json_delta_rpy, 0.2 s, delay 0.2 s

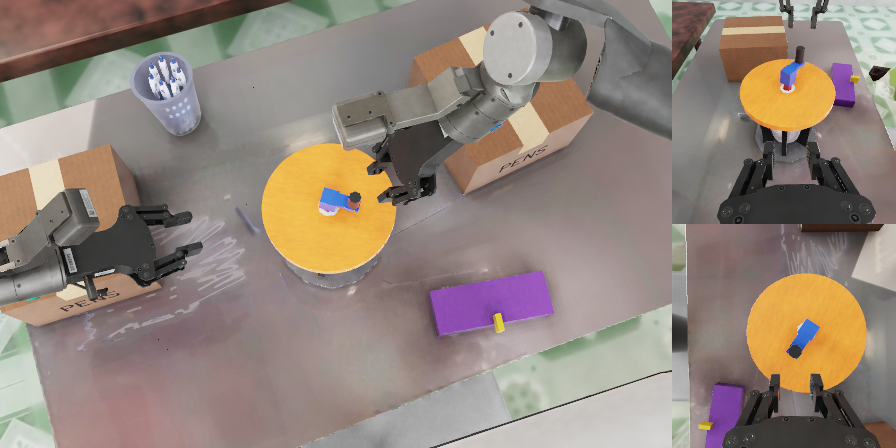R 367 -89 254, 0 50 -87, 100 -1 0, 29. L 383 140 241, 4 -93 -37, -100 -4 0, 31. Camera 117 51 1045, 27 -9 -96, -32 -95 0

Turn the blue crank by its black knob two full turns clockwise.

{"right": {"position": {"x": -0.4, "y": -9.4, "z": 4.8}, "grip": 0.42}, "left": {"grip": 0.45}}
